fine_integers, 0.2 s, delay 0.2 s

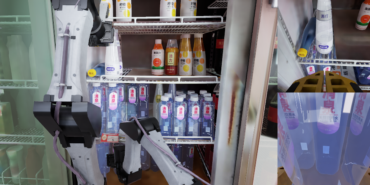R 474 158 103, 95 27 -16, 28 -96 1, 70. L 206 151 668, 94 4 -34, 4 -100 0, 0. Camera -432 -16 651, 97 7 -22, 8 -100 0
47432,15828,10305,-22456,-3253,-19149,7019,20568,15149,66795,-25489,-483,-17969,0

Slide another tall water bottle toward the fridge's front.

47293,15865,9482,-22515,-3403,-19050,7002,20574,15157,66774,-25496,-508,-17943,0
